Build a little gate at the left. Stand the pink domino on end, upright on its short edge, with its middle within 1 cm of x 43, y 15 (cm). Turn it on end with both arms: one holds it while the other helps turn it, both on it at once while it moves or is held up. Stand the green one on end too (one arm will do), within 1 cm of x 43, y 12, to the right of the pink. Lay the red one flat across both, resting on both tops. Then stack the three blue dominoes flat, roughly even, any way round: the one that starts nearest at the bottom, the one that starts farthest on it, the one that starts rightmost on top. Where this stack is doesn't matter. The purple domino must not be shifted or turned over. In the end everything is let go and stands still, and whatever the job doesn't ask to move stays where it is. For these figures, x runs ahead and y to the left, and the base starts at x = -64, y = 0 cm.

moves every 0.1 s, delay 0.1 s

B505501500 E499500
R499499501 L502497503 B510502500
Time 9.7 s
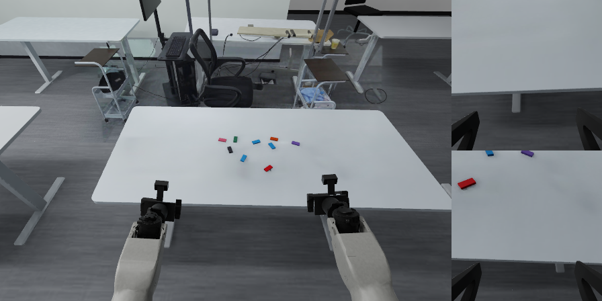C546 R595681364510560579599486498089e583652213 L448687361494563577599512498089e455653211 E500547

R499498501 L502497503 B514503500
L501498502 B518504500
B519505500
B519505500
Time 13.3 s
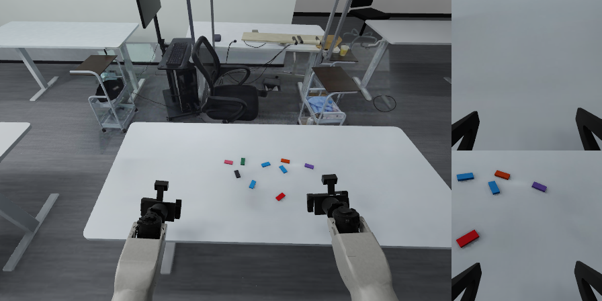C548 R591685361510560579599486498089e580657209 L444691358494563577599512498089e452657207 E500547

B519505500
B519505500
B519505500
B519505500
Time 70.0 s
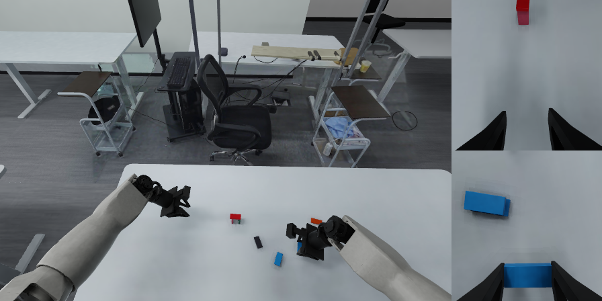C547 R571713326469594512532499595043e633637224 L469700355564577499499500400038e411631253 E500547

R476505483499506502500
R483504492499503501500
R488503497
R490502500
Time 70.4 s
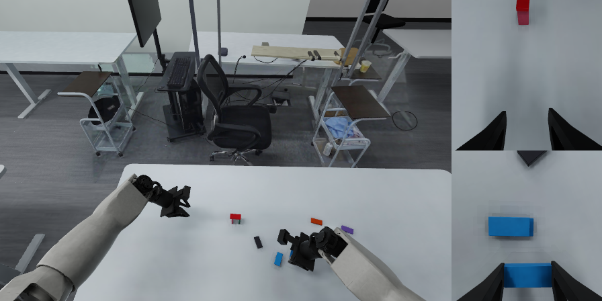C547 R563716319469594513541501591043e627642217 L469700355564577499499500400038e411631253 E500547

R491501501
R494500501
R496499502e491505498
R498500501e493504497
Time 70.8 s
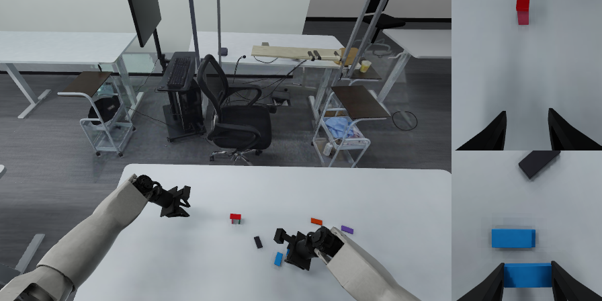C547 R561715320469594514541500591043e625643218 L469700355564577499499500400038e411631253 E500547

R495500499
R499501498
R501501498
R501501498
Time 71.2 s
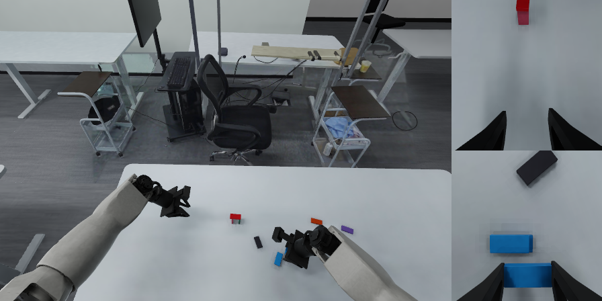C547 R559715321469594515541499591043e623644218 L469700355564577499499500400038e411631253 E500547

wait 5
R497500500
R495500499
R489499499
R485499498
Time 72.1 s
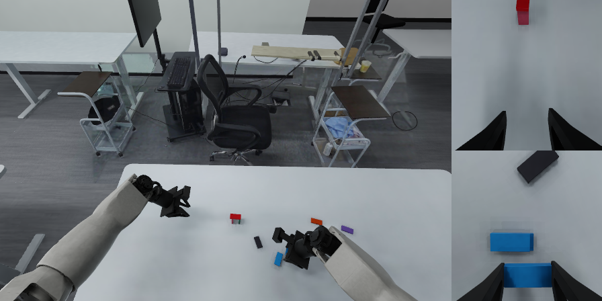C547 R560715321469594515542499591043e623644217 L469700355564577499499500400038e411631253 E500547

R482500497500501500500
R482500498e483509495
R486502500e482509494
R486508496
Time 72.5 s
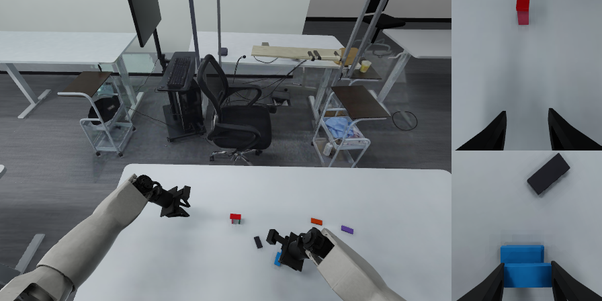C547 R554716320470594515542499591043e620646217 L469700355564577499499500400038e411631253 E500547

R492508497
R497507499
R500505501
R499504501e491504496
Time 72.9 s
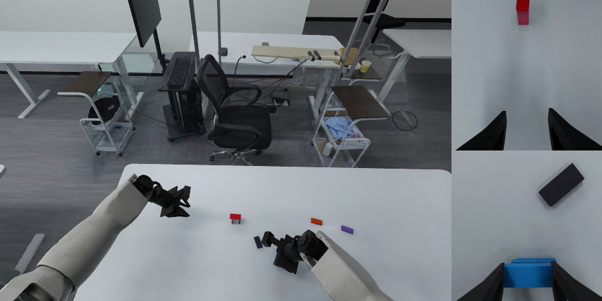C547 R551719318469594514542500591043e615648215 L469700355564577499499500400038e411631253 E500547

R499503501e490504495
R497503499
R498502499500500501516
R499501499500500501516
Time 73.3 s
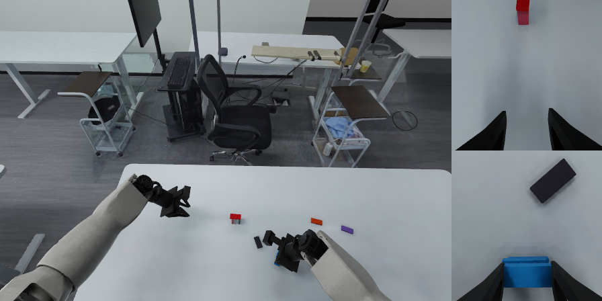C547 R553719320470594516543499590045e614648215 L469700355564577499499500400038e411631253 E500547

R498501499500500500512
R498501499
hold
hold
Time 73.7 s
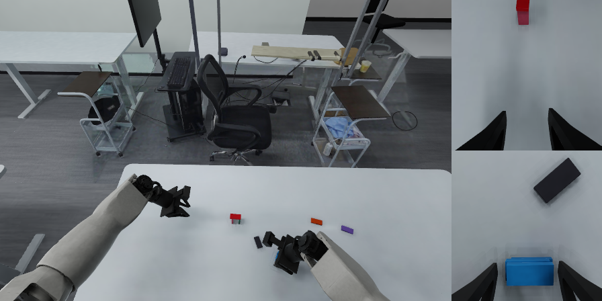C547 R552719319470594515543499590058e614648214 L469700355564577499499500400038e411631253 E500547

hold
R500492500500500500512
R501485500500500500512
R509469500500500500507
R517457500e518492495
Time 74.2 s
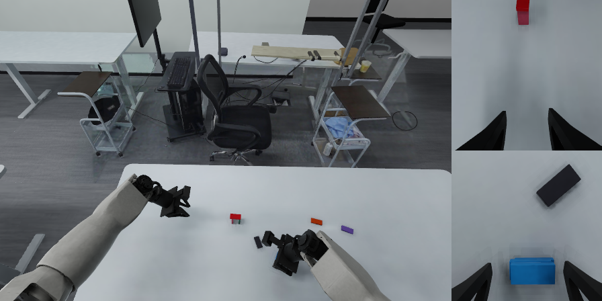C547 R551715318469594514542500591069e616647214 L469700355564577499499500400038e411631253 E500547

R529461502e520491493
R535473502
R525489498
R516498496
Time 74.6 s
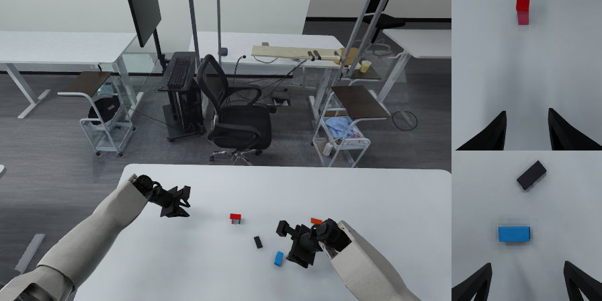C547 R564702321470594516544498590069e622645213 L469700355564577499499500400038e411631253 E500547

R504500497
R499500497e495503496
Re495503497
R497501498
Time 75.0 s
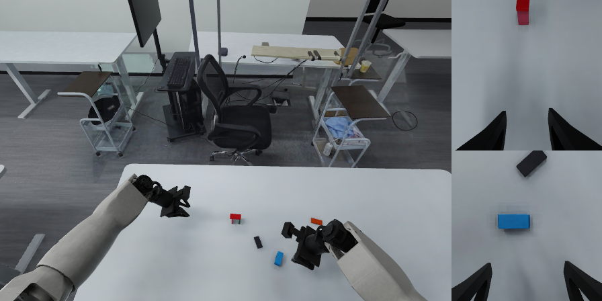C547 R565702319470594515543500590069e623644212 L469700355564577499499500400038e411631253 E500547

hold
hold
hold
hold
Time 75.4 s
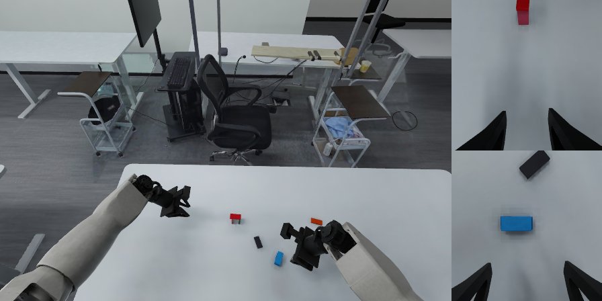C547 R564703319469594515543500590069e622644211 L469700355564577499499500400038e411631253 E500547

hold
hold
hold
hold
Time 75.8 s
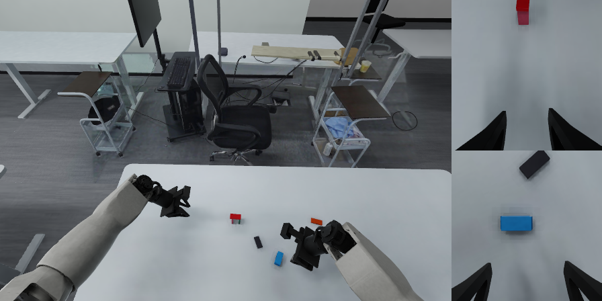C547 R564703319469594515543500590069e622644211 L469700355564577499499500400038e411631253 E500547

hold
hold
hold
hold
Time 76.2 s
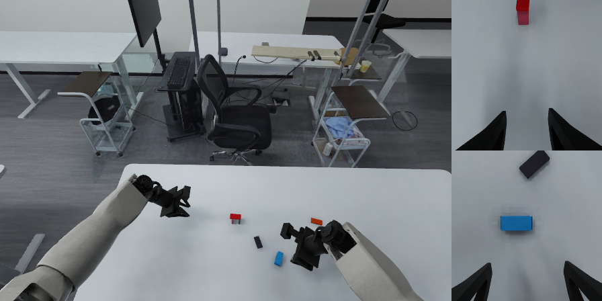C547 R564703319469594515543500590069e622644211 L469700355564577499499500400038e411631253 E500547

hold
hold
hold
hold
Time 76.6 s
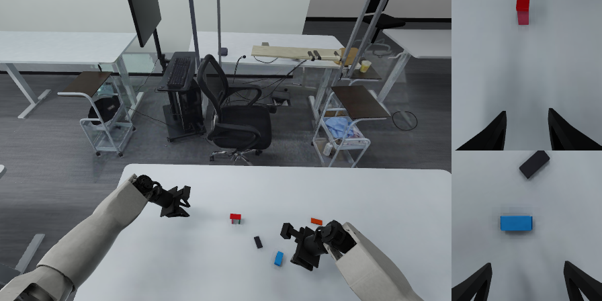C547 R564703319469594515543500590069e622644211 L469700355564577499499500400038e411631253 E500547

done
